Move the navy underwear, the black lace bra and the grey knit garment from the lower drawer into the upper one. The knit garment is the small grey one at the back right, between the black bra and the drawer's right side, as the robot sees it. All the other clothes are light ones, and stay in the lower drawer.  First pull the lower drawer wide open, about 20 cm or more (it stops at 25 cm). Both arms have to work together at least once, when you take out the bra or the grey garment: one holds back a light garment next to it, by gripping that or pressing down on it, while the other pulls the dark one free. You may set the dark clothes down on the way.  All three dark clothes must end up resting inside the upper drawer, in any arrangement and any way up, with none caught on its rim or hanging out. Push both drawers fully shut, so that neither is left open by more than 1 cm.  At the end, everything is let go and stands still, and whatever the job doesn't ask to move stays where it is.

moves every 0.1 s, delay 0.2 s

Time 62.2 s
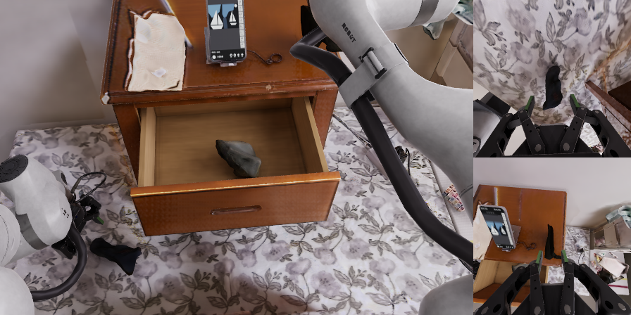C554 R541623427488583555597499523047e575618285 L408756374516599506536488593083e418618280

R498503501
R500502500
hold
hold
hold
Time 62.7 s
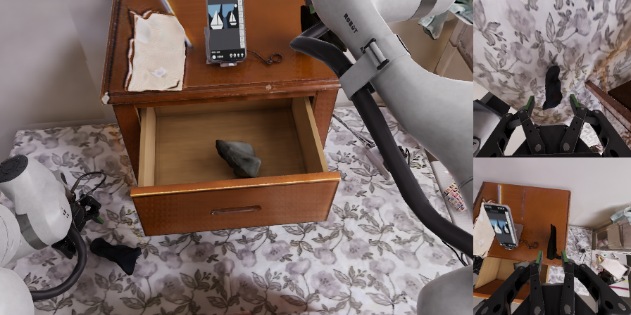C554 R540624428486584552597500526047e575618286 L408756374516599506536488592083e418618280

hold
L501500498
L501500498
L501500498
L501501498
L501501498
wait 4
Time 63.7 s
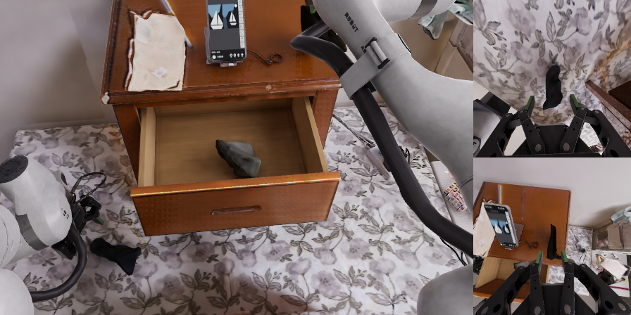C554 R540624427486584552597500526047e575618287 L409756373516599506536488592083e418618281

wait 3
R499513509500502500500 L500514503500501500500
R497523519500504500500 L501528506500502500500
R495531527501505500500 L501541509
R494533535502506500500 L501551511500503501500
R493531532503505499500 L500550511499503502500
R494527526503504499500 L499545510498503503500
R494523520503503499500 L498538512499502503500
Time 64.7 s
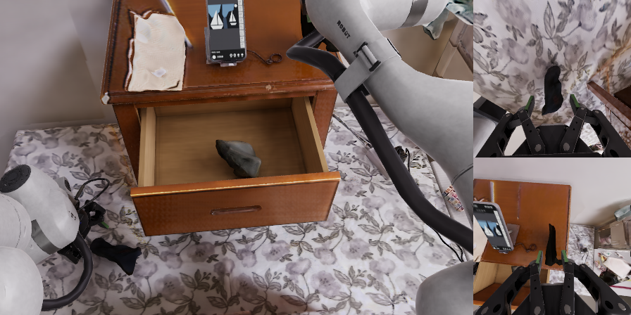C554 R540634432487585551598501522047e575618288 L411766374519598507537486592083e419619289

R495520516503502499500 L498533514500501503500
R496513513504502499500 L499531513500501503500
R497506512504502499500 L500531512500502503500
R497501510504502499500 L500525511499502503500
R497498509503501499500 L499518511499502503500
